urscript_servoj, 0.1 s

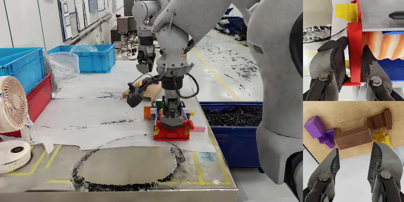R joints 57 -60 -72 -89 -91 -47 -41, 447 -308 93, -1 3 -100, 64 77 2, 36. L joints -50 -73 55 -103 -81 34 -36, 378 122 59, -2 -2 -100, 1 -100 2, 14. Camera 447 791 400, -2 -93 -38, -100 2 0
servoj([0.9936, -1.0423, -1.2640, -1.5573, -1.5925, -0.8223, -0.7137]) # right
rq_move(179) # right
servoj([-0.8703, -1.2821, 0.9606, -1.8043, -1.4138, 0.5899, -0.6245]) # left
rq_move(225) # left

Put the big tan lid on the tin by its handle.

servoj([1.0038, -1.0657, -1.2942, -1.5580, -0.9706, -0.9946, -0.2283]) # right
rq_move(178) # right
servoj([-0.8701, -1.2810, 0.9603, -1.8049, -1.4138, 0.5901, -0.6234]) # left
rq_move(255) # left
